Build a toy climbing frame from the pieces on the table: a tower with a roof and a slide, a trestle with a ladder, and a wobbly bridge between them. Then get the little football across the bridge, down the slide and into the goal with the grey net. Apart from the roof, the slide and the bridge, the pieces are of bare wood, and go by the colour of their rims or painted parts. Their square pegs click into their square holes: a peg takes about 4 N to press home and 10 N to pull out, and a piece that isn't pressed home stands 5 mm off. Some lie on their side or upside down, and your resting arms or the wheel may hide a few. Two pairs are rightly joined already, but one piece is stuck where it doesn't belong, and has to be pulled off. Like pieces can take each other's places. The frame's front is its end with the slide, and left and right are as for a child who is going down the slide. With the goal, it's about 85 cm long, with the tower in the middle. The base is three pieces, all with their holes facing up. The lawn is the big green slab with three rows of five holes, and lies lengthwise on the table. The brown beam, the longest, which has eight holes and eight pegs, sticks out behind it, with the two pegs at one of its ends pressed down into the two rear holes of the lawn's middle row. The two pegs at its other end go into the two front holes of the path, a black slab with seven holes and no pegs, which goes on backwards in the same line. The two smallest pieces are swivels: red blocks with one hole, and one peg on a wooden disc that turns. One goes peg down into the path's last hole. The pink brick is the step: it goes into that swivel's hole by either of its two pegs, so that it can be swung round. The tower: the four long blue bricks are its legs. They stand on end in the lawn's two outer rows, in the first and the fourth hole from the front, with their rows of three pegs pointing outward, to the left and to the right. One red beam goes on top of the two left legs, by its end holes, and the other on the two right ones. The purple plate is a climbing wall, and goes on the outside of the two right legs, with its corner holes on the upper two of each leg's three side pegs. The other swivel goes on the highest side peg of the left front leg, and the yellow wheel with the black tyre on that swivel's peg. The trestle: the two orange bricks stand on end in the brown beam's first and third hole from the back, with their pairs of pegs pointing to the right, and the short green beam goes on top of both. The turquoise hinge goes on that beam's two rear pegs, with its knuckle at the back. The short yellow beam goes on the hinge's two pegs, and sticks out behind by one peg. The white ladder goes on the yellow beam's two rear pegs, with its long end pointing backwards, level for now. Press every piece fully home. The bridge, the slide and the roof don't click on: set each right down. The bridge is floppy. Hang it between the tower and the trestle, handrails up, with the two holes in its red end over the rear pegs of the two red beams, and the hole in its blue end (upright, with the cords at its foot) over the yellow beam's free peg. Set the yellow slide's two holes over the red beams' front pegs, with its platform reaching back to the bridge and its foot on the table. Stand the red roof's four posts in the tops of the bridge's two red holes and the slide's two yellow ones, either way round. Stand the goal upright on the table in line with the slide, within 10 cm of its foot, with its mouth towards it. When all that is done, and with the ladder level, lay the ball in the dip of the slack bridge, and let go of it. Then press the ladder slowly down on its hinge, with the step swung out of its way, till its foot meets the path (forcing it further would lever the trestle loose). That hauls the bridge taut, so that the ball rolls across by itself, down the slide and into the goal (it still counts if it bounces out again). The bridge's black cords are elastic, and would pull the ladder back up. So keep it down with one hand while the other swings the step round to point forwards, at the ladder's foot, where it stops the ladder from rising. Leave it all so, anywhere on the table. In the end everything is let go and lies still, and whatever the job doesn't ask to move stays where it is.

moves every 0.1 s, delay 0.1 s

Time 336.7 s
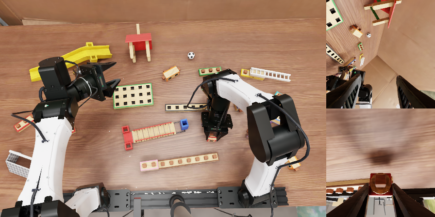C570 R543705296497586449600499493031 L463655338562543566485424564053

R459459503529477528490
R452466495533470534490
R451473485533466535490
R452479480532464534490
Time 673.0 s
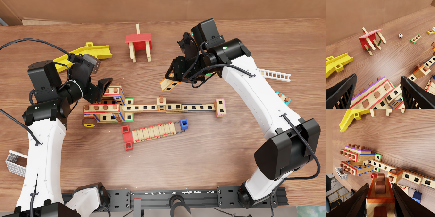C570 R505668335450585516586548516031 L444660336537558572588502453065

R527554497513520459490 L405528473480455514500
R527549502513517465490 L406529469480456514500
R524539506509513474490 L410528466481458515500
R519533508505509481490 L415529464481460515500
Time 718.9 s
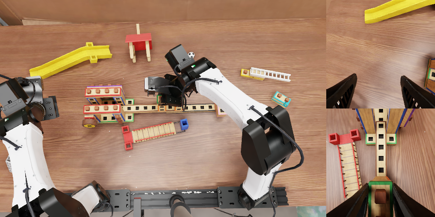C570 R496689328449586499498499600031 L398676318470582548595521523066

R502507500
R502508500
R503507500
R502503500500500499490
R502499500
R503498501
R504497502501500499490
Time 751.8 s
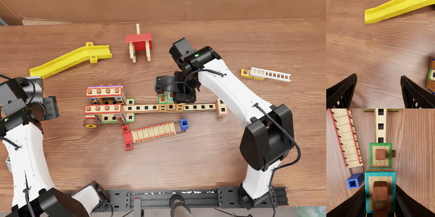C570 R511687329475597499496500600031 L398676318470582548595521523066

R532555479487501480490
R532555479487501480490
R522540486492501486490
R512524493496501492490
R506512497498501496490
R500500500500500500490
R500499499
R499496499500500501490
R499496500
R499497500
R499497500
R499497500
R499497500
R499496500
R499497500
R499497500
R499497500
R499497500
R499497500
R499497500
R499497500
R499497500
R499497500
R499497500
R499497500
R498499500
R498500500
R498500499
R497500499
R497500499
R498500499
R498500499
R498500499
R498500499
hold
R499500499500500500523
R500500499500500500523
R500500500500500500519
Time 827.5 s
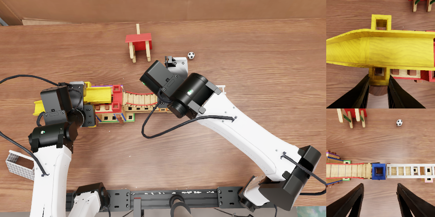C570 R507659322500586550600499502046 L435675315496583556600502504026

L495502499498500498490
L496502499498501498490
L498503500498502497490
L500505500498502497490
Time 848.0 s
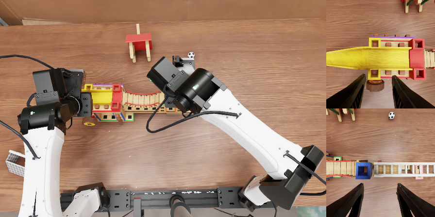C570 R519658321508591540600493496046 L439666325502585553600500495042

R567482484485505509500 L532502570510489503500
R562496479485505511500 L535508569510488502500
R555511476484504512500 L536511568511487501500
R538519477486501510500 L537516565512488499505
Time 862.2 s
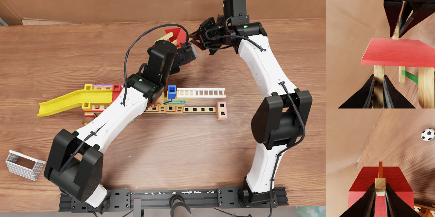C570 R522668379437566542545574451011 L504659365520545587544575451016

L500501500500500501518
R500494501
R499491501
R499492501
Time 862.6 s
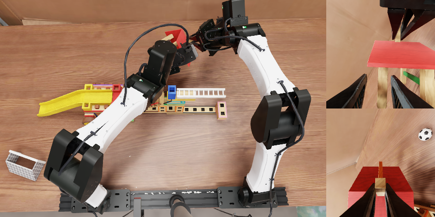C570 R523670378438567541546573450011 L505659365521545587544575450037

R499492501 L498500498
R500492501 L498499496
R500492501 L496495488499500501500
R499492501 L493491479
R499492501 L480484469498496496500
R499492501 L468480463496493491500
R500492501 L452484459491486480500
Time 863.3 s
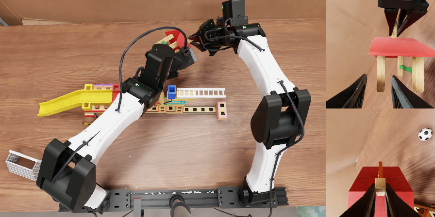C570 R523670378438567541546573450011 L501656356521548585546572448037

R500493501 L441488458486481471500
R496484498502499500490 L432498456483475462500
R493474496503497500490 L434503453482472456500
R483453492508492498490 L440510448481471451500
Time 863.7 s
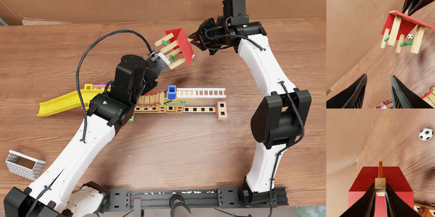C570 R523667378438567541546573450011 L479652341517554582576546454037

R471437487512486497490 L445513446481470449500
R454430480522476494490 L452517446483470448500
R444435477529469491490 L459519446484470448500
R438455471533463488490 L467521450485473450500
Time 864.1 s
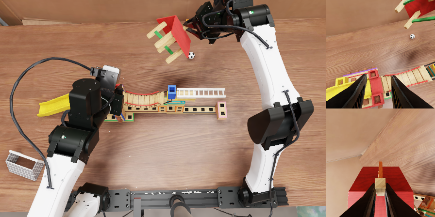C570 R512641372433562541557578475011 L458655322516559579598496483037

R434468470538460487490 L472522454487475453500
R433483467541458486490 L480522461490480458500
R433489465543457486490 L485522466492483462500
R432495462545456486490 L491521472494489469500
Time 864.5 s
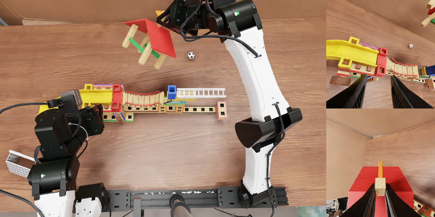C570 R491629360424555535565569533011 L446659308517557580588455513037

R432496460547456488490 L495522474496493475500
R430505457547456489490 L501516480498497482500
R429513454546456490490 L504512485500500487500
R430524452540459491490 L506507492500502492500
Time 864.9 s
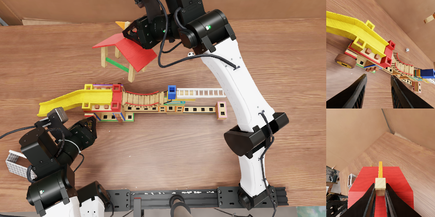C570 R472624347416548525546538581011 L443664301520556580577440523037

R431534452535461492490 L505507495500502495500
R441540460524469494490 L504506497499502497500
R452540468516476496490 L502507497
R470539481508486497490 L501507497
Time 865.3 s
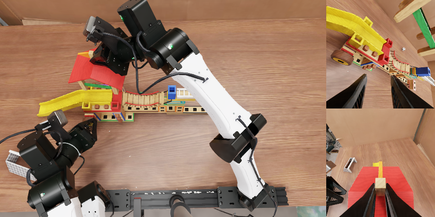C570 R451630331412547508512504599011 L444664300523554581574436522037

R483543490503492497490 L501507498
R493543494498496496490 L501506498
R499525493499498498490 L500504499
R501503491
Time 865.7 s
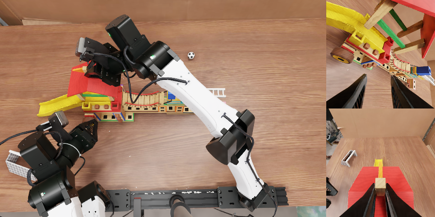C570 R445645330414550503503500600011 L445666299524555580573435522037

R502492490
R502489491
R501492491
R500495492
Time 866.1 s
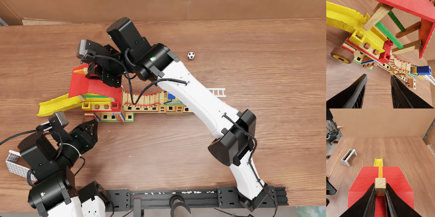C570 R445645330413550503503499600011 L445666299525555580573436522037

R500496492
R500496493
R500497494
R500499497
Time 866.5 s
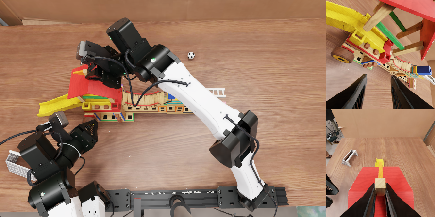C570 R445644328413549502502499600011 L445666299525555580573436522037

hold
hold
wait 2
R500502500
R500503500
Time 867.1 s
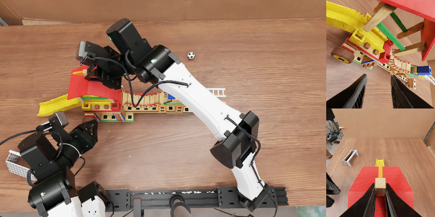C570 R445644328413549502502499600011 L445666299525555580573436522037

R502506500500499501490
R503507500
R505508499501499502490
R505507500
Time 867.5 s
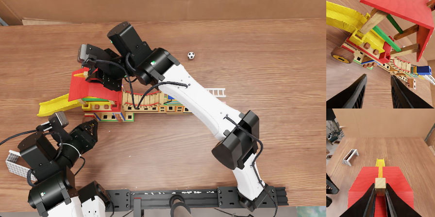C570 R445647327412548501501498600011 L445666299525555580573436522037

R506505501
R505503502
R504500503
R504498504
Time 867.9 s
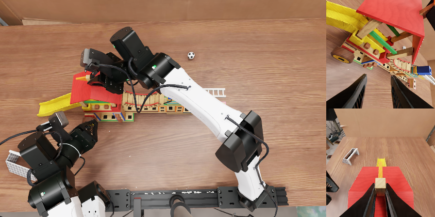C570 R446649326412548501500499600011 L445666299525555580573436522037

R504497504
R504497504
R504497504
R503498503
R501499502
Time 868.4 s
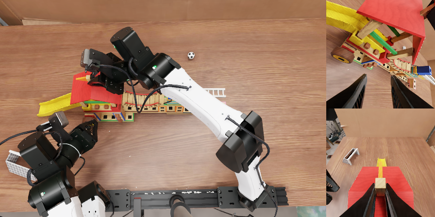C570 R446649326412547501500498600011 L445666299525555580573436522037

R501500502
R501500502
R501501502
hold
hold
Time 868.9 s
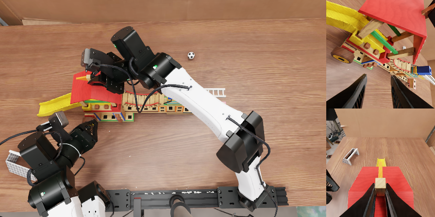C570 R446648326412547501500498600011 L445666299525555580573436522037

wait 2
R499502500
R499503501
R499506501
R498509501498500499490
R498511501
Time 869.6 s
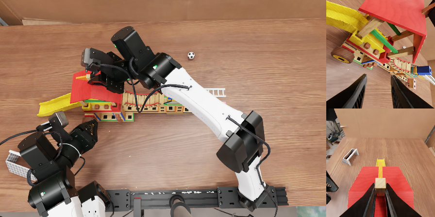C570 R446649327412547501500497600011 L445666299525555580573436522037

R498512501
R497514502498500498490
R497516501497500497490
R497516502497500497490
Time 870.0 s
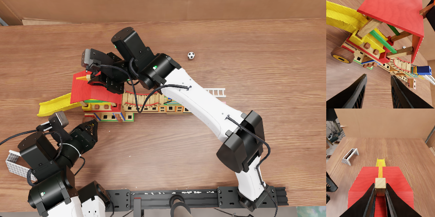C570 R446649327411546501500497600011 L445666299525555580573436522037

R497516502497500497490
R497516502497500497490
R497516502497500497490
R497516502497500497490
R496515502498500498490
R497512502
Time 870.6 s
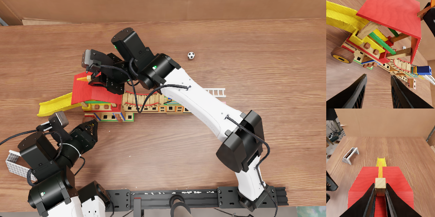C570 R446651327412548501500499600011 L445666299525555580573436522037

R497507501
R498503501
R499502501
R499502501
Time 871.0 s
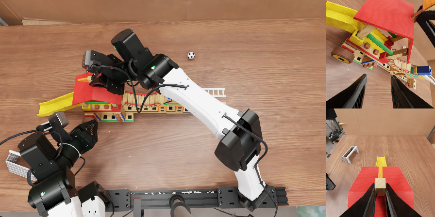C570 R446653327412548500500500600011 L445666299525555580573436522037

R499502501
R499502501
R499502501
R499502501
R500502501
R500502501
R500502501
R500502501
R500502501
R500502501
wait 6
R500502500500500499527
R500502501500500499527
R501500500500500500518
R501498500
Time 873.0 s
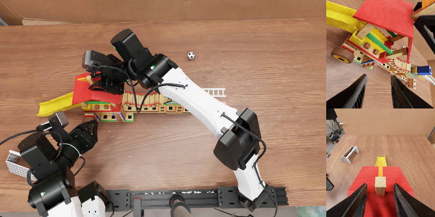C570 R445653328412548500499499600036 L445666299525555580573436522037

R501498499
R501498500
R502495499 L490499502499497503500
R502492499500500501500 L480499504498494505500
R507484499 L457500501495485511500
R512477498 L439498497493478517500
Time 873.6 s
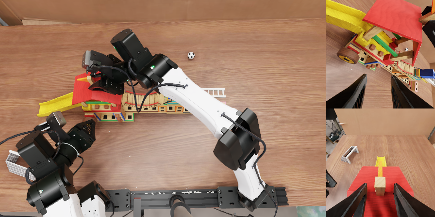C570 R445653327413549500499500600036 L439669300518560578571437531037

R519464500501501501500 L424499486490471524500
R525450504501502502500 L418504477486468528500
R530436514502508503500 L414511470483466529500
R533431522503512503500 L412516467481465528500
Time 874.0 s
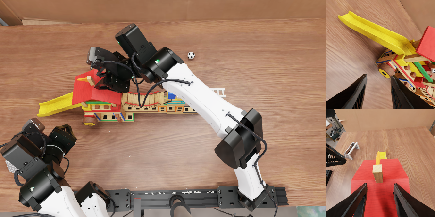C570 R451650329416554500503505600036 L419672295484569571568455558037

R543446533500520499508 L417527463478465524500
R550462543498527497508 L423536459476466520500
R556492551494532494507 L435536461478470517500
R560510554492535493500 L447533463481474514500
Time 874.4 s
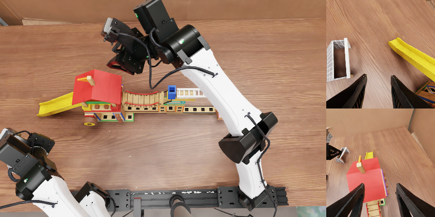C570 R465637340420557517524505597045 L393681287447572546550482585037

R562524549491535493505 L463528472486482510500
R563531543491534493500 L473523481490488507500
R563528537494533495500 L483517489493493504500
R562524534497532496500 L488509494496497504500
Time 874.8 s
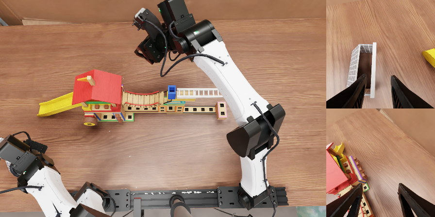C570 R484653359437569535557510582050 L381693280436573525534498594037

R561525530498531496505 L493502496498498504500
R560529529498531496505 L496499497499499503500
R559535527498530496500 L496497498499500503500
R559538527498529496500 L496496499499500503500
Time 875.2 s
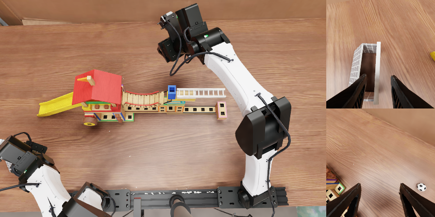C570 R503670370456576548580508559054 L380695279435573522532500595037

R557542525499528496500 L497496500
R555549524499526496500 L497496500
R547554518497522495500 L497496500
R541556514496519494500 L498497500
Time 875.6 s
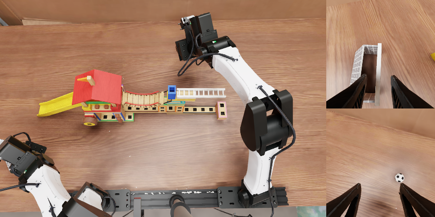C570 R520684380474577558593504536054 L379695279434572522532501595037

R528538508497513496500 L499498500
R519523504499509497500 L499498501
R510507502501505499500
R506502501501503500500
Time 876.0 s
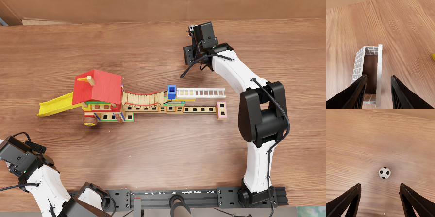C570 R528697383486580558597500524054 L379695279433571521532502595037

R504501499
R503501499
R503501499
R503501499
R502501499
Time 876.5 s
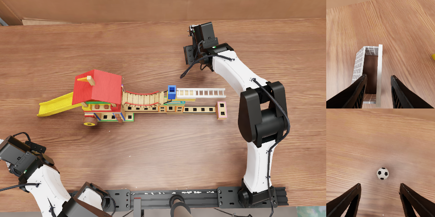C570 R529698383487580559597499523054 L379694279433571521532502595037

hold
R500498500
R500498500
R500498500
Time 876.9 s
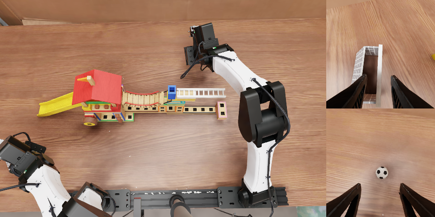C570 R530698383487580558598500522054 L379694279433571521532502595037

R500497500
R500497500
R500497500
R500497500
R500497500
R500497500
R500497500
R500496500
R500496501
R500496501
R500496501
R500496501
R499496501
R499496501
R499496501 L499501500
R499496501 L498503501
R499496501 L496510502
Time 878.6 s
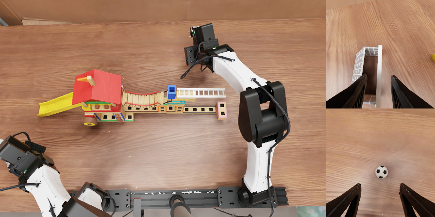C570 R530699382487580558598500522054 L378694279433571522532501595037

R499496501 L495517502
R499497501 L496525500498500497500
R499496501 L497530498498500496500
R499497501 L500531495497500495500
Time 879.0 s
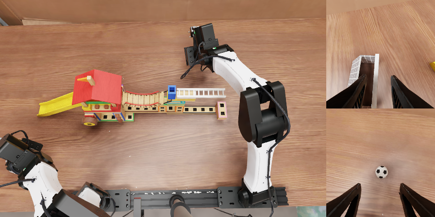C570 R530699382487580558598500522054 L373696282430567523531500595037

R499497501 L503530495497501495500
R499497501 L504524495497501496500
R499497501 L506521495497501496500
R500497501 L507518494497501496500
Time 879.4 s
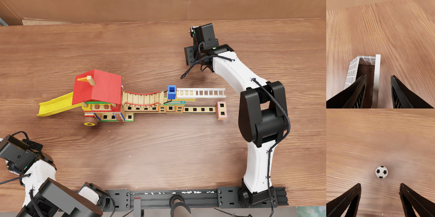C570 R530699382487580558598500522054 L372700282430568522530500595037

R500497501 L507516494497502496500
R500498501 L508514495497502496500
L508514495497502496500
L508514495497501496500
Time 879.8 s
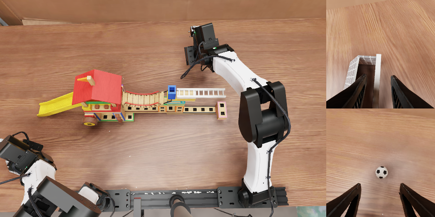C570 R530698383487580559598500522054 L372700282430568522530500595037

L508514495497501496500
L506511496498501496464
L504506498499501498464
L502504499499501499488
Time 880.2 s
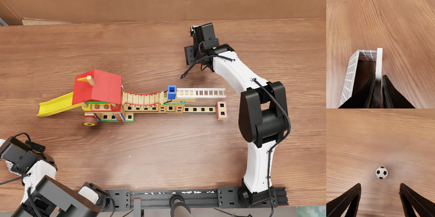C570 R530698383487580559598500522054 L373703281432570521531501595010

L502504499499501499494
L502504499499500498494
L502503499499500498493
L502503499
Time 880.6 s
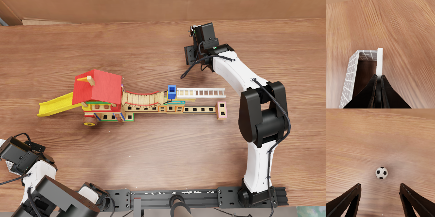C570 R530698383487580559598500522054 L373703281432570521531501595008

L502503499
L502503499
L502503499
L501502499
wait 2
L500498500501500501493
L499494500
L502485501501501501493
L505476502
L503464513500508501493
L499453524499515500493
L487448546499531501493
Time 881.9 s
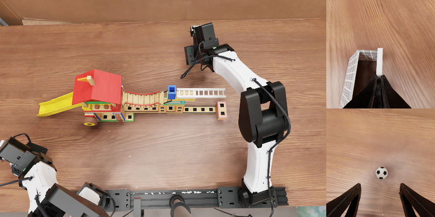C570 R530698383487580559598500522054 L379701279442579519536504593008

L478445565501544503493
L475456578502556505493
L480468580502562506493
L483478581507564508493
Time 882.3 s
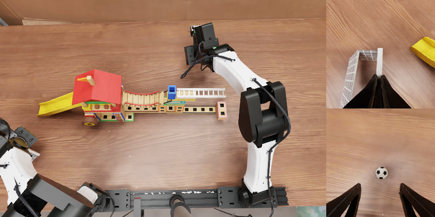C570 R530698383487580559598500522054 L374693295458583538570502572008

L484480582512563509493
L487486576517554508493
L490490570520546507493
L495497555518532506493
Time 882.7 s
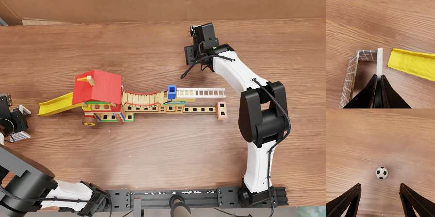C570 R530698383487580559598500522054 L369698319493579561598495518008

L496501544515521506493
L496501532512512506493
L496502526509507505493
L499502519505504504493
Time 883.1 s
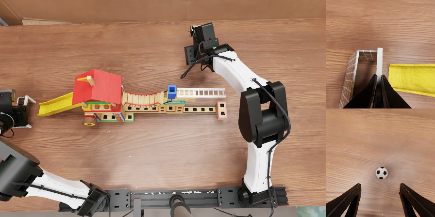C570 R530698383487580559598500522054 L367702326501572569600496503008

L501503514503503503493
L502502511502502502493
L502501510
L502501509
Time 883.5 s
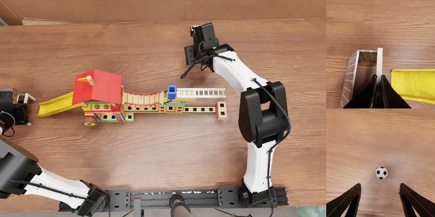C570 R530698383487580559598500522054 L367703329501570571600498501008

L502501508
L503501509
L503501508
L503500507
L501500504
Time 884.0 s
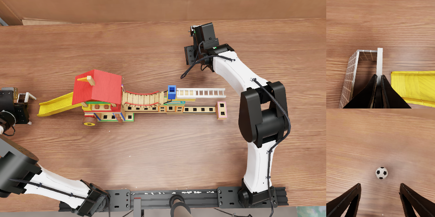C570 R530698383487580559598500522054 L367703330501570571600499500008

L500500502
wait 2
L500500501500500500530
L500500501500500500530
L499498501500500500520
